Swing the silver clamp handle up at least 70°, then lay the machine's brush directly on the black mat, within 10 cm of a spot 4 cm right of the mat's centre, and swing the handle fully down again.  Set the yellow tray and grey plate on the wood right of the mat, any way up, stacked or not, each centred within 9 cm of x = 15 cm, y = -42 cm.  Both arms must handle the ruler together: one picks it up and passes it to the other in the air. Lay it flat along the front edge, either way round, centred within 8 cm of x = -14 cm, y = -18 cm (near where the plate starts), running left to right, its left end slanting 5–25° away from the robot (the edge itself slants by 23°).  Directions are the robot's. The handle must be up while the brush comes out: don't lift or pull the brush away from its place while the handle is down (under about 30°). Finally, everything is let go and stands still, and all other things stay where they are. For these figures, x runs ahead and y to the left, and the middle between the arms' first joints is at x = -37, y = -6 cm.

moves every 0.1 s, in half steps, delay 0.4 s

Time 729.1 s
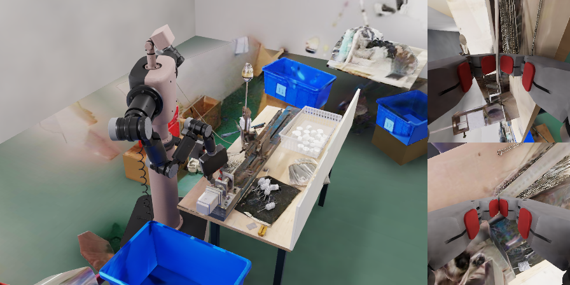C535 R508831634515596522579475557009e450763582 L520824681593516467492597524009e404761748

hold
hold
L500500500500500500505
hold
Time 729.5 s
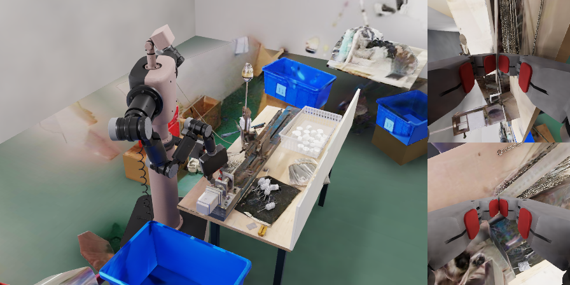C535 R508831634515596522579475556009e450763582 L520824681593516467492597524008e404761749

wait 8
R500490500
R500482500
R498476499
R497472501
R496472503
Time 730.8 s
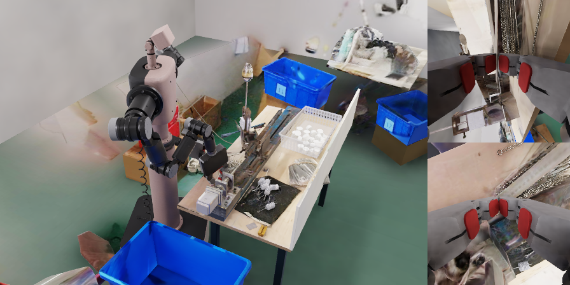C535 R507832633514597522579476557009e450763582 L520824681593516467491597524007e404761749

R496480503
R497482501
R496480500 L500498500497500501500
R496478503
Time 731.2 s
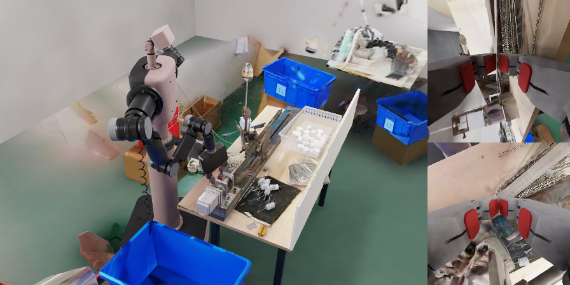C535 R507826633514597521579476556009e451762583 L520824681593516467491597524007e404761749

R496480503
R497482501 L500500500497500501500
R497484501 L500498500
R497486501
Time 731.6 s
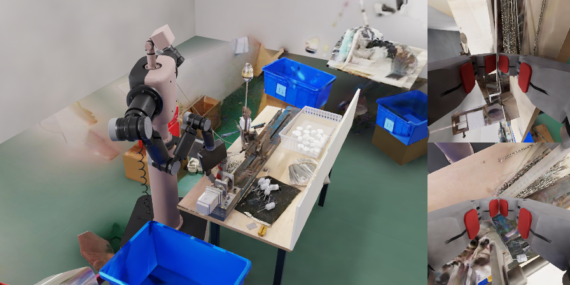C535 R506822633514597521579476556009e452761585 L520824681593516468491597523007e404761749

R499486502e510496494
R499488502e511496492 L500498500497500501500
R499490497
R498490499
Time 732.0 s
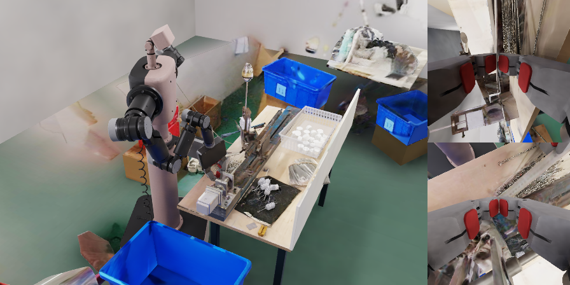C535 R505819633514597521579476556009e453760586 L520823681593516467491597522007e404761749

R499492502 L500498500497500501500
R499492502
R498492499
R498492499
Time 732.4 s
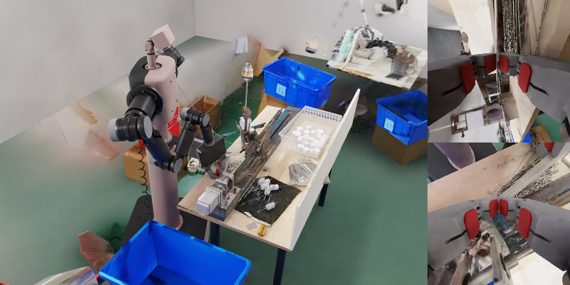C535 R505817633514597521579476556009e455759586 L520823681593516467491597521007e403761749

R499494502
R499496502e509498491
R499496502e510498489
R501496498 L500500500498502499500
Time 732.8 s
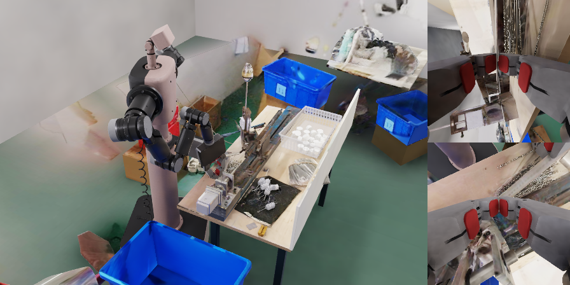C535 R504815633514597521579476556009e456759586 L520823681593516467491597520007e403761749

R500494500
R500494500
R500496500
L500496500495500502500
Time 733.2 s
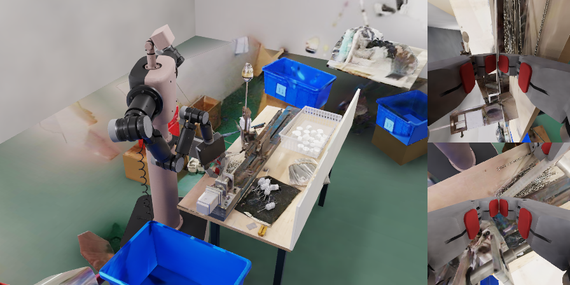C535 R504814634514596522579475556009e457758585 L520823681593516466490598520007e403761750

L500496500492500502500
hold
L500498500497502501500
L500494500495502502500
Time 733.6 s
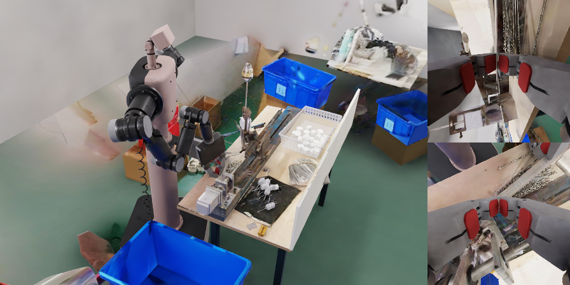C535 R504814633514597521579476556009e457758585 L520823681593515466491598518007e403761750

hold
hold
hold
hold
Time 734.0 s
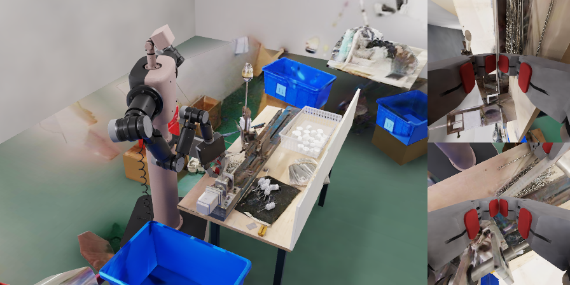C535 R504814633514597521579476556009e457758585 L520822681593515465490598515007e403761751

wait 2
R495490504506484497500
R492482507510470494500
R493482505511468492500
R492482507513466493500
R493482505513466493500
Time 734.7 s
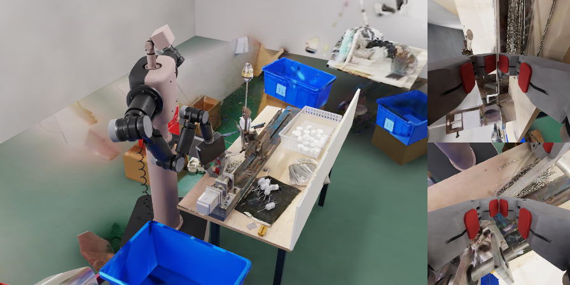C535 R503812635514596525575473560009e457758584 L520822681592515465489598514007e403761752

R494480503511466492500
R493482505511466492500
R492482507513466493500
R492482507512466495500e505496487
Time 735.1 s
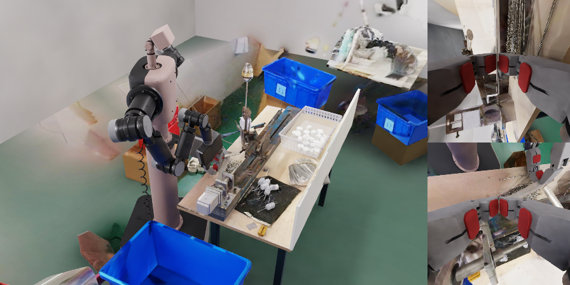C535 R501809636511593536556464574009e457759578 L520822681592515465489598514007e403761752

R493484505510466494500e506494489
R488482510515470492500
R485482510517472493500
R477480510524482493500
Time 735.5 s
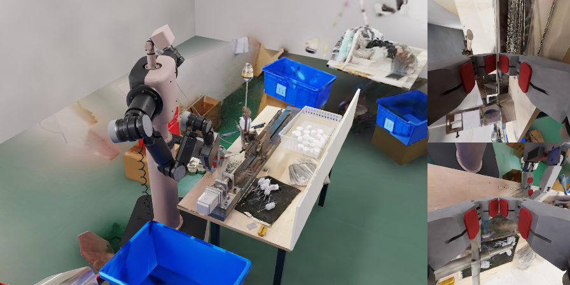C535 R500805637505588546533455583009e458759572 L520822681592515465489598514007e403761752

R471476516533492493500
R470484514530498495500
R475490509524498497500
R477490510522498498500
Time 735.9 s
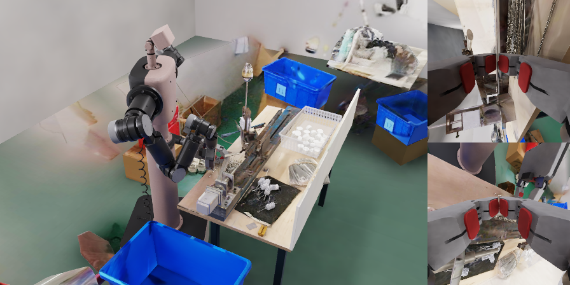C535 R496800640499581559513442580009e456760569 L520822681592515465489598514007e403761752

R483492507516498499500e463514505
R481492506517498498500
R480490512521498495500
R477492510520498497500
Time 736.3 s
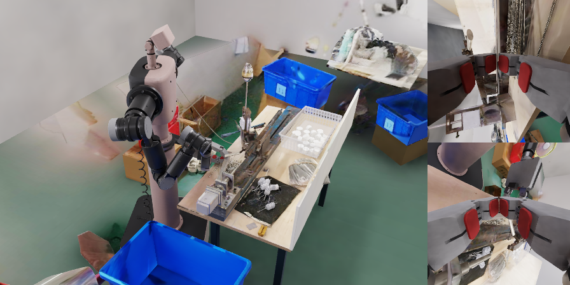C535 R490797643500567574510427567009e445766565 L520822681592515465489598514007e403761752

R483494507516498499500
R484498509517500498500
R482502513521502495500
R479502514522502498500
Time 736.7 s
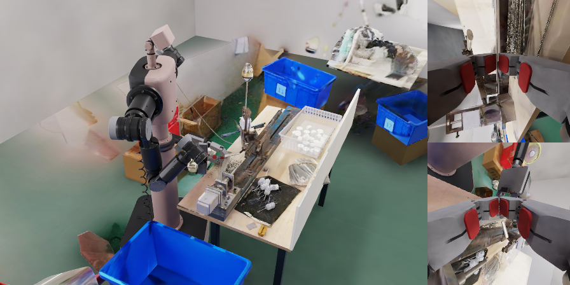C535 R486795646500556583506418556009e436769565 L520822681592515465489598514007e403761752

R485506512519510499511
R489510512514518499511
R487510511512520499500
R492508507507514499500
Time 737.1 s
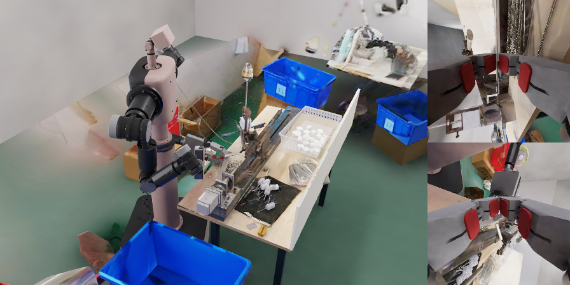C535 R483794648501544590503410544009e425770566 L520822681592515465489598514007e403761752

R494508506506510501516e462494534
R496508507507510499515e462492534
R495508509507512499505
R496508507507512499500
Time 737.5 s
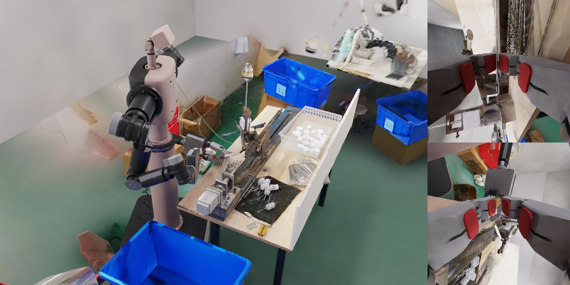C535 R480796651512536593507407535020e411770571 L520822681592515465489598514007e403761752

R496508507507510499500
R494508506504508500500
R495506504504506500500
R498506504504506500514
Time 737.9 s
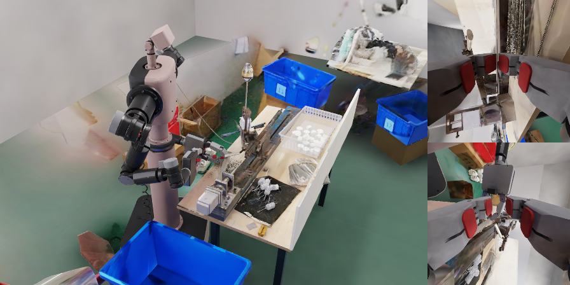C535 R480797652521531593508405530036e403768577 L520822681592515465489598514007e403761752

R498506504503506499515
R498504504503504499505
R498504504504504500500e482496495
R498506504503504499500e479494493
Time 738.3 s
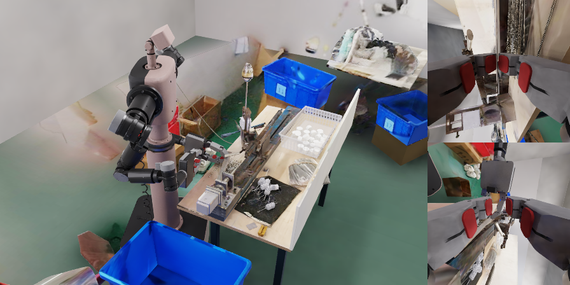C535 R480799653526528593509404526045e398767580 L520822681592515465489598514007e403761752

R496506503502504501500
R496504503502504501500
R496504503503504499500
R498504504503504499500
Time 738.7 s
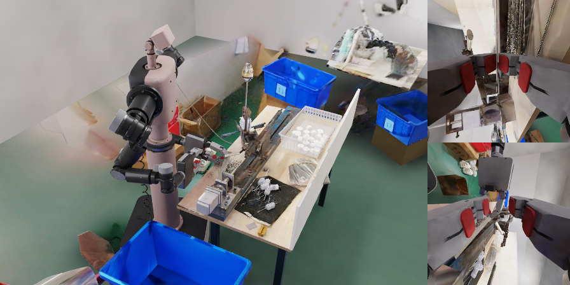C535 R480799653529525592510403523050e394765581 L520822681592515465489598514007e403761752

R499504502503506499500
R498504504503506499500e481494492
R498506504e482496486
R494506503502502501500
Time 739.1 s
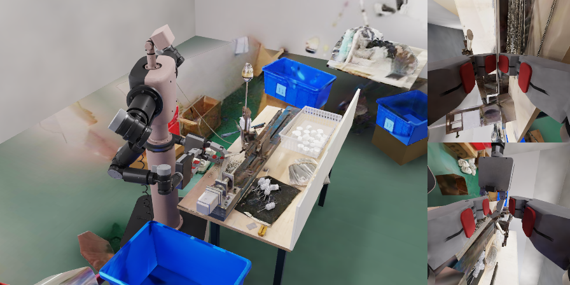C535 R479800654532524592510403521050e391764581 L520822681592515465489598514007e403761752

R499504502503504499500
hold
hold
hold
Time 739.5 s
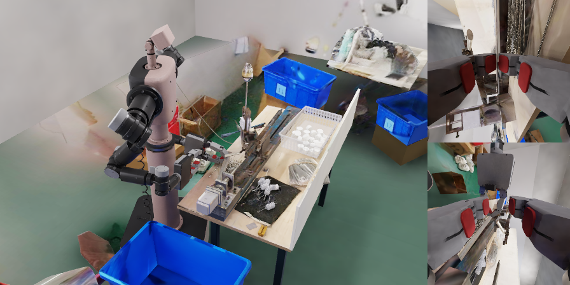C535 R479801655535522591511402519050e388763581 L520822681592515465489598514007e403761752

hold
R503510504502504501500 L495498502
R505522507503508499500 L489496503498500499500
R506526510503510499500 L486496506
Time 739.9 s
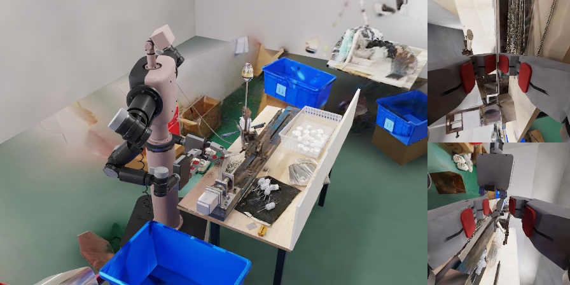C535 R479801655536521591510402519050e387762582 L520822681592515465489598514007e402761752

R505520507502508501500 L487498502497500501500
R507520508502506501500e489498490 L487498502
R509524509503508499500e490498485 L488496505
R503526511503508499500 L486494506497500501500
R505520507502508501500 L489496503
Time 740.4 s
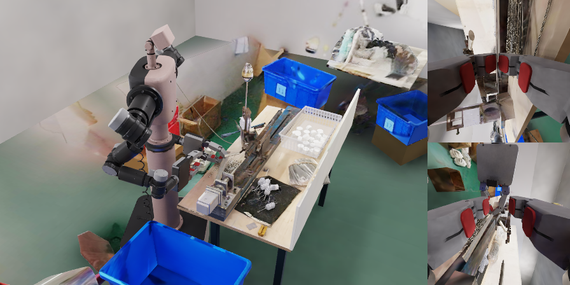C535 R480806657541520589511402516050e386761583 L518822682592515465489599513007e401761753

R509516509502508501500 L489496503
R512514511503510499500e492498498 L488494505497500501500
R512514511503510499500e490498493 L488496505
R508514511502508501500 L489496503
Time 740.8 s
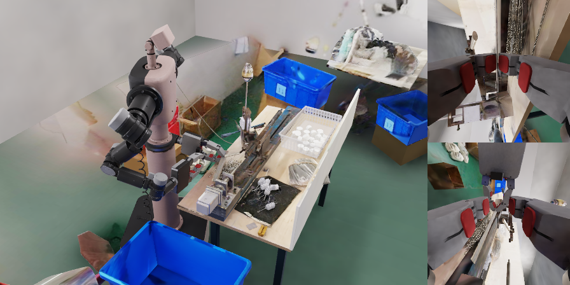C535 R482810658546518587511402514050e384760583 L515821683592515465488599511007e399760754

R505506507 L495496502
R506504506500504500500 L495496502497500501500
R510504507500506500500e492500489 L492496502
R510504507500506500500e491500486 L492496502
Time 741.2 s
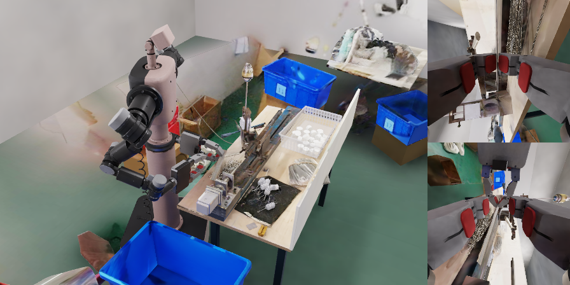C535 R485814660553517583512402512050e383760584 L513820684592515464488599510007e398759756

R504506509501504498500 L494496503497500501500
R507506508501506498500 L494496503
R506504506 L495498502
R505502503e493500487 L495498502
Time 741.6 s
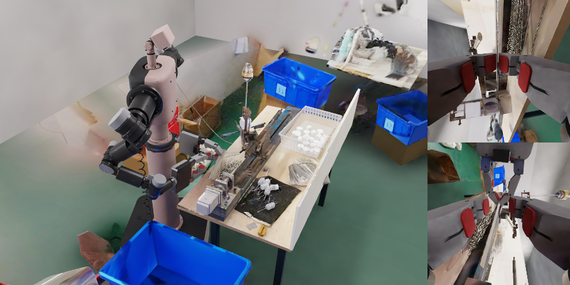C535 R487814662556517581513401511050e383759584 L512819684592515464488599509007e397758757

R505502503500504500500e493502483
R502504505
R503502506500504500500
R505502503
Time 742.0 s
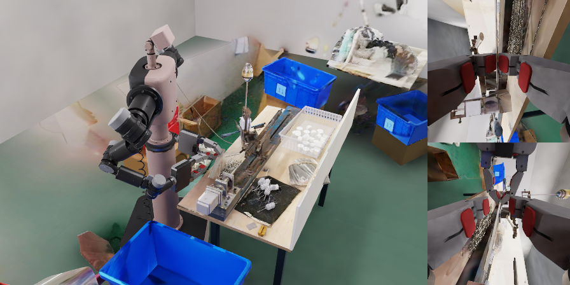C535 R488815663559516579512401511050e382759584 L511818685592515464487599508007e396758757

R504502505e499502488
R503502504500502500500e497504485
R501502503
R503502504500502500500
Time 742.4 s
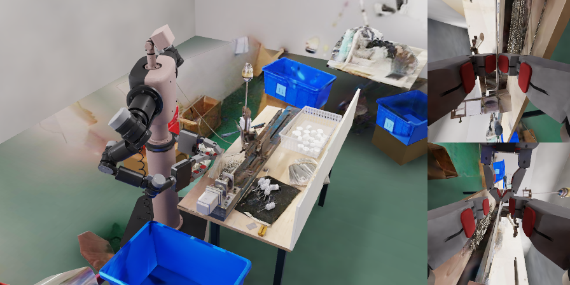C535 R489815663560516578512401511050e382759583 L511818685592515464487599508007e396757757

R503502504
R504502502502502501500
R504502502502504501500 Le506506506
R504502502e497502489 Le506506506
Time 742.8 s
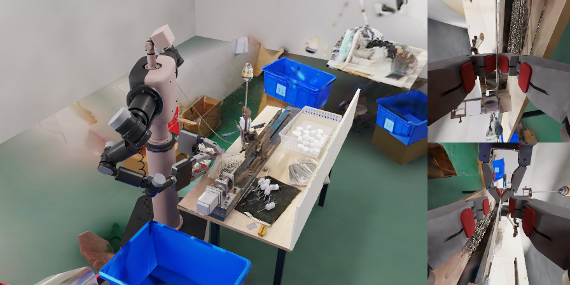C535 R490816664561516577512401511050e382759582 L510818685592515464487599508007e396757758

R505502503e499504484
R502502505500502500500
R503502504
hold
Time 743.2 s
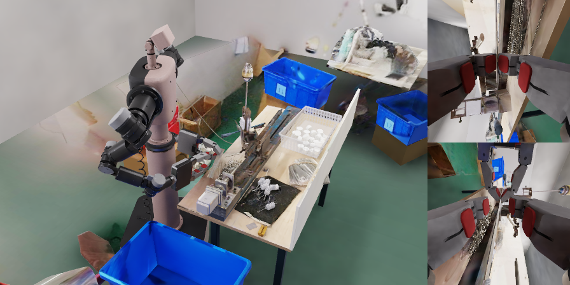C535 R491816664564515576513401509050e382759583 L510818685592515464487599508007e396758758

hold
hold
hold
R509500500498500499494
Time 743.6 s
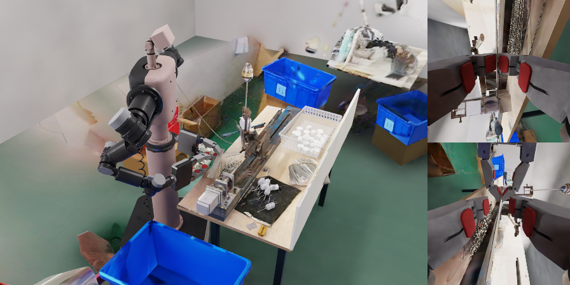C535 R491816665564516575513401509050e382760582 L510818685592515464487599508007e396758758

R518502500498500499494
R520500501
R515500501
R513502500501500498494e510510485
R513502500501500498494e511510483
R511502501
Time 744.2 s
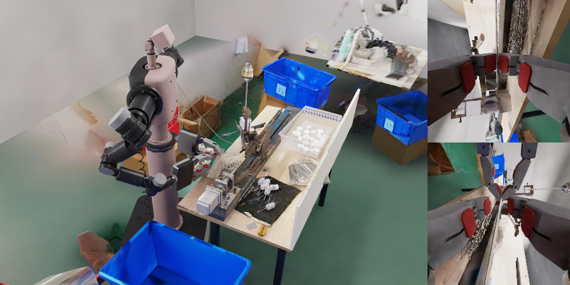C535 R494816665564516575513401510044e383760581 L510818685592515464487599507007e396758758

R511500501
R511500501
R509500500
R506502501
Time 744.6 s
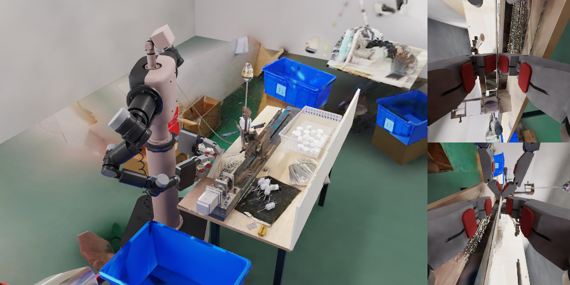C535 R497817665564515575512401510038e385762580 L510818685592515464487599507007e396758758

R506502501500500500494
R506500501500500500494
R506500501e502504488
R504502500e503504486
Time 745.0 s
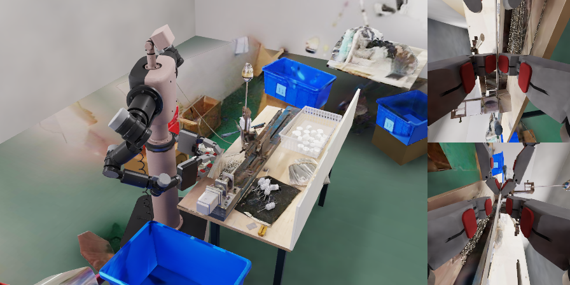C535 R499816666564515575512401509038e387763580 L510818685592515464487599507007e396758758

R503502499
R504500500
R504500500
R504500500
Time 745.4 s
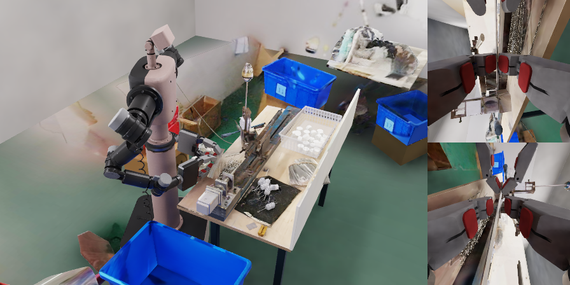C535 R500817666564515575512401510032e388764579 L510818685592515464487599507007e396758758

R504502500
R504502500
R504500500
R504500500
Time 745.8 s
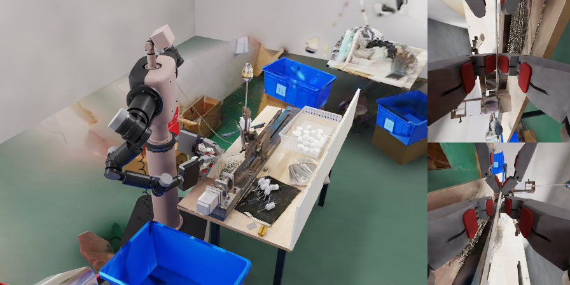C535 R501817666565515575512401509032e389764578 L510818685592515464487599507007e396758758

R504500500
R504500500
R502502501500500500476
R500500500500500500476
